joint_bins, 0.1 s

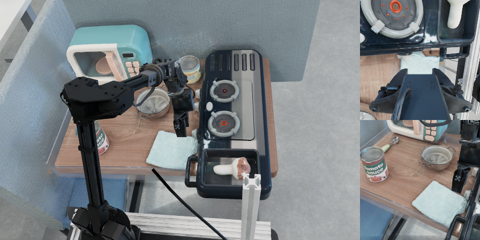R joints -19 23 10 -12 77 75, 278 -128 72, -39 -10 -91, -92 2 39, 39. Camera -205 -248 744, 59 15 -79, 8 -99 -13

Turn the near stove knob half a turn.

130 135 121 129 134 128 202
